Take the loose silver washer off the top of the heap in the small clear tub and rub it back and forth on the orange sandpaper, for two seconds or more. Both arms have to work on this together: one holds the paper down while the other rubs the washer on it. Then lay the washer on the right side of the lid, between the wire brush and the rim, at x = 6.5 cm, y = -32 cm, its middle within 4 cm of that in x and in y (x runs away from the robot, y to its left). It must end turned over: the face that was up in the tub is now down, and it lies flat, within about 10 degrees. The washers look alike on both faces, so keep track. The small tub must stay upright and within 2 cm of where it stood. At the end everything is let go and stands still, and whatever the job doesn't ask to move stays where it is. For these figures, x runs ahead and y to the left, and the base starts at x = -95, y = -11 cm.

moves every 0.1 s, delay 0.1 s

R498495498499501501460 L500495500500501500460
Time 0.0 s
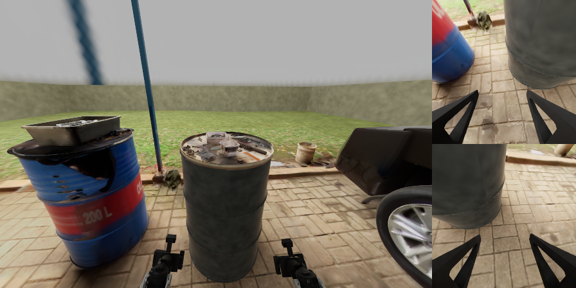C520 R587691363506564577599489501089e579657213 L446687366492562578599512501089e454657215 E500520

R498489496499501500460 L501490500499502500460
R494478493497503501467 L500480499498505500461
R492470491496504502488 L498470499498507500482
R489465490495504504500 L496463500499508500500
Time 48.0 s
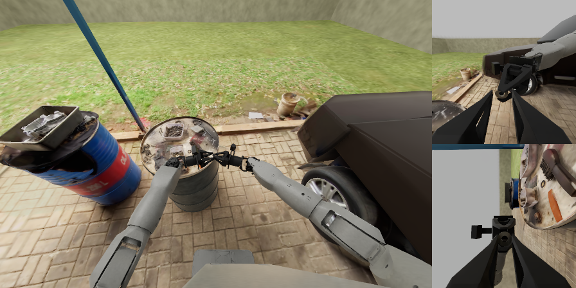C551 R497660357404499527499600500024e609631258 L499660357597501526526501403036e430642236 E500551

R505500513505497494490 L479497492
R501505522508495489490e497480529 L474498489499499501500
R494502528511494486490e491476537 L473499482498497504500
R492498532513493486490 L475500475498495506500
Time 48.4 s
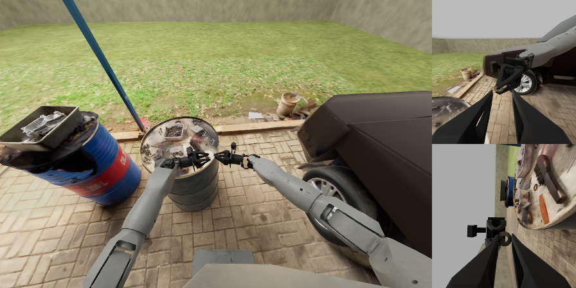C551 R499666362403511521513599509024e608627264 L490659354596502527527500404036e425642231 E500551

R489497533513493486490 L475500470497494507500
R486499530512493486490 L476502468497495507500
R486502528512493486490 L476502469497495507500
R487502528512493486490 L476501471497495506500
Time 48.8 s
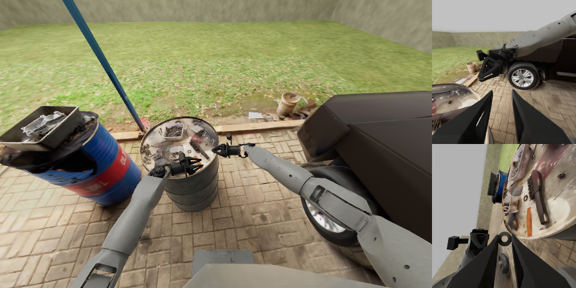C551 R495669373405528514531591528024e600620278 L481659344593511536536500407036e416640218 E500551

R487502530512493485490 L476500471497496506500
R487500530512493486490 L477501471497496507500
R486499530512493486490 L484500479498497505500
R486500530512493486490 L491499485498498503500
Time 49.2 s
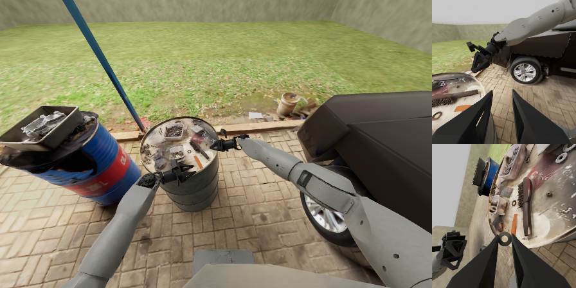C551 R492674383412546510546577545024e589612289 L472659334589519541541501409036e409637207 E500551

R486501530512493486490 L497499493
R485500530513493486490 L499497498
R484500529513493486490 L500495500
R483500529512492486490 L499496500
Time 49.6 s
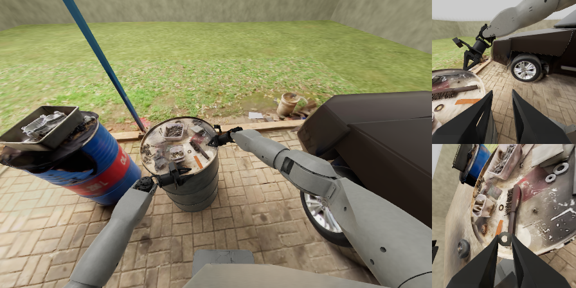C551 R489679394423563511555557561024e573604297 L471660333589520541542500409036e408636203 E500551

R482500528512492486490 L499496500
R483501528514493484490e409482500 L499496500
R486501522511494488490e432492500 L499496500
R484503522513493486490e449501502
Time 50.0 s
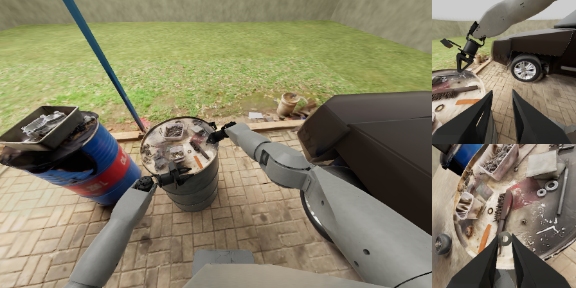C551 R486680402432572513557541571024e553599299 L472657333589520541542501409036e407637203 E500551

R486503517508494491490e471510505 L500507500
R485508517510495490490e481516504 L500508499
R494512514506497493490 L500506498
R495513517508497491490
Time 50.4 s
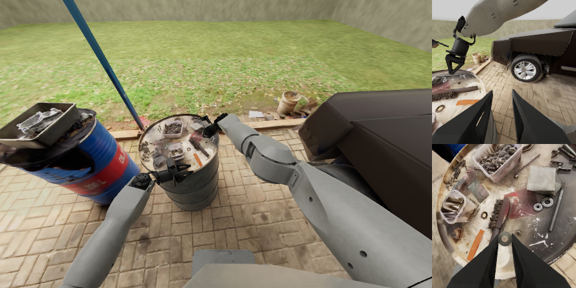C551 R479674411441579517556525579024e541594305 L470654336589521542543500409036e404638207 E500551

R497512514504496494490 L501498500
R495512516509497491490
R492510511506497494490
R492509507501497497490
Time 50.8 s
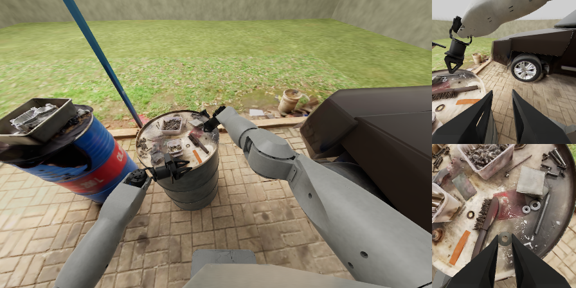C552 R480668411450583523556511582024e538590300 L469644330589521541542500409036e401637201 E500551

R493512509504496495490
R496512511505497495490
R496511507501498498490
R495513510505497495490
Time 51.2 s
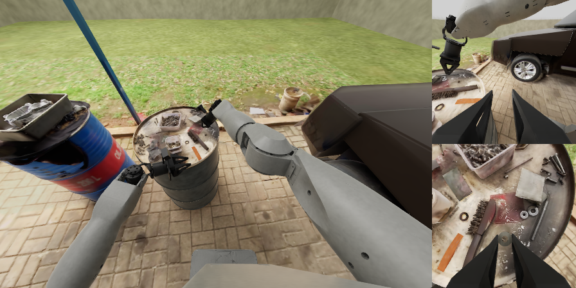C551 R476662414452585523553507584024e534588302 L468638331589521541542499409036e397638203 E500551

R497512511505498495490
R494510506501498498490
R494517502
R497523504500499499490
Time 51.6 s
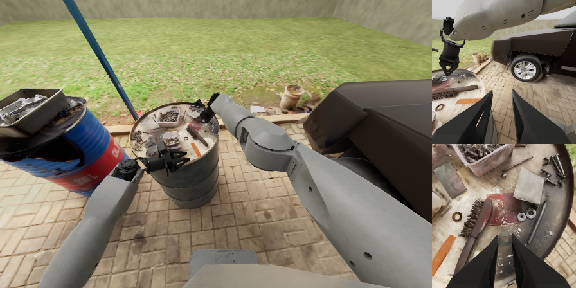C551 R476650420455586525552502586024e533581306 L468624334589521541542500409036e395634208 E500551

R498527502
R498523501
R498519501
R498515502 Le498515505
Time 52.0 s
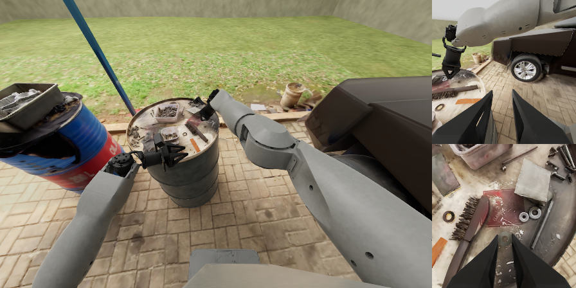C551 R477647416456586524551502586024e535577302 L469613330589520542542500409036e397631206 E500551

R499513501
R498513500 L500497500
R498512500 L500496500
R498513500 Le500510503
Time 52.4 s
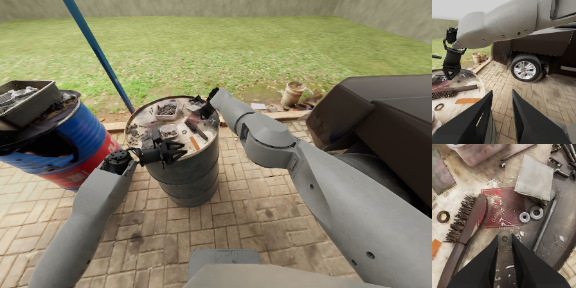C551 R480646423456586524551502586024e538578309 L472609337589520542543500410036e399631213 E500551

R499513500 L500504499
R499510500 L500502499
R499508500 L500503500
R499505499 L500502500
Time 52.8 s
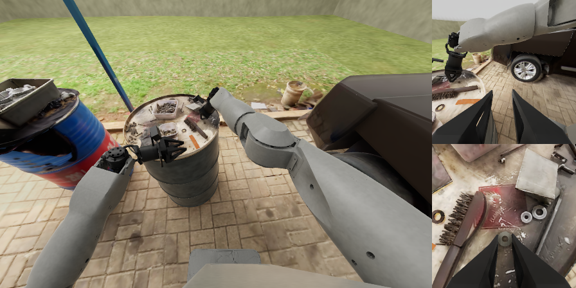C551 R475645420456586524551502586024e532576306 L467606333589520541542500409036e393630212 E500551

R499504500
R499503500
R500503500 L500502500
R500504500 L500503500
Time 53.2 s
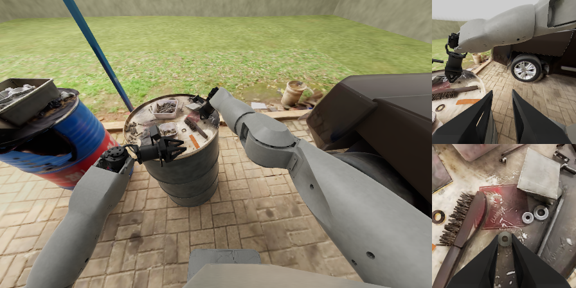C551 R474644419456586524550502586024e532576306 L467605333589521541542500409036e393630212 E500551

R500504500 L500504500
R502505501e497502498 L500504500
R504505502e494502498 L500504500
R500504500 L500504500
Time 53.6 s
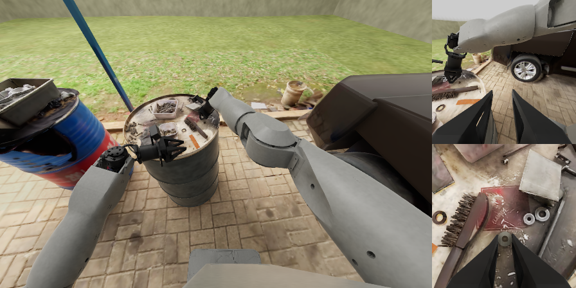C551 R476645421457587525552501585024e533576306 L467605333589521541542500409036e393630212 E500551

R495503497 L500504500
R495503498 L500504500
R500503500 L500504500
R501503500 L500503500
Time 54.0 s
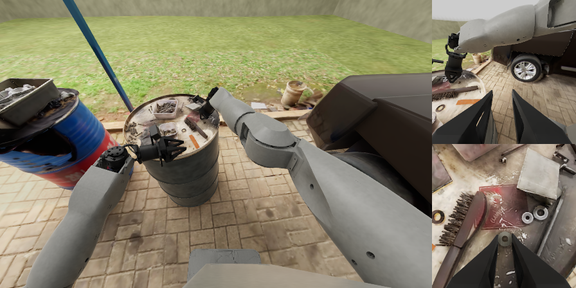C551 R474644420456587524551501586024e532576306 L467605333589521541542500409036e393630212 E500551

R500503500 L500503500
R500503500 L500503500
R500503500501500500514 L500503500
R500503500501500500511 L500503500
R500501500500500499508 Le500503501
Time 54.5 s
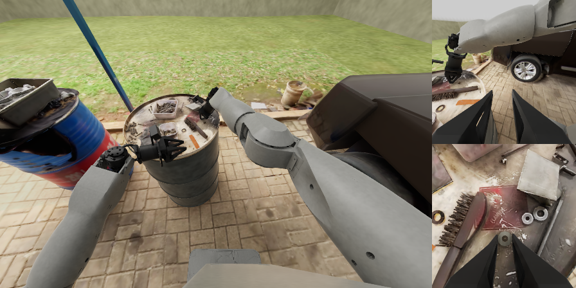C551 R474645420456586525550501586033e532576306 L467605333589520541542500409036e393630212 E500551

Le499502501
hold
L500502500
hold
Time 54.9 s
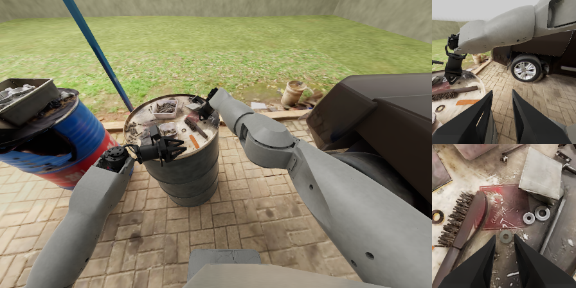C551 R474645420456587525550501586033e532576306 L467605333589520541542500409036e393630212 E500551

hold
hold
hold
R501494499 L500502500
R501485500 L500502500
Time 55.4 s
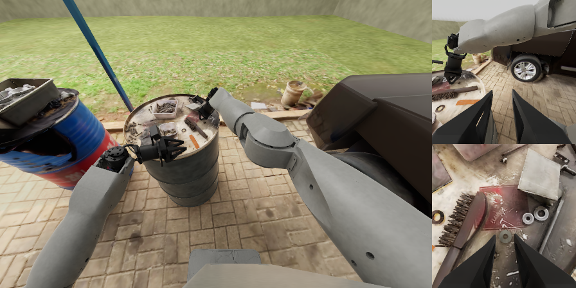C551 R474645420456587525550501586033e533576306 L467605333589520541542501409036e393629212 E500551

R507471496e572499520 L500498500e499503502
R513459493e593499524 L499496500e498506503
R522450490e605498524 Le498508504
R537441491e604492521 L502504499
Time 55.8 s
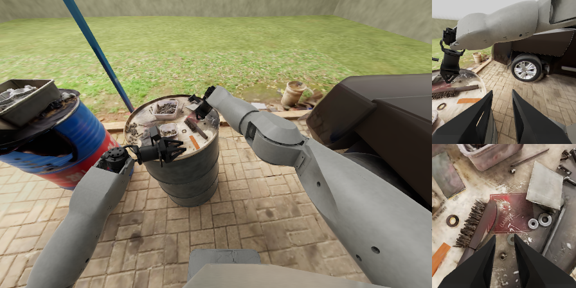C551 R470640417456587523549502587033e544575309 L467605333589520541542500409036e393630211 E500551

R539438490e593486516 L500506500
R534439488e580483511 L500503500
R525454490e557488507 L500502500
R517474494e535494503 L500503500
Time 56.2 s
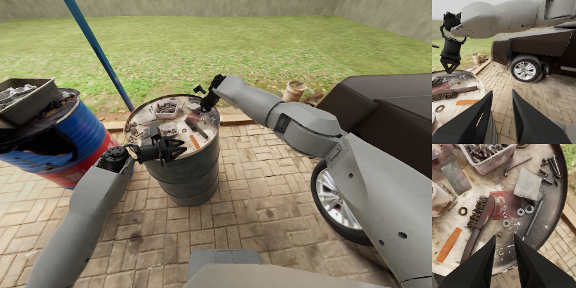C551 R481622415457587524550501586033e563571313 L468604333589520541542500409036e393630212 E500551

R509494499 L499504500
R501506500 L499504500
R499510498 L500504500
R499508498 L500504500
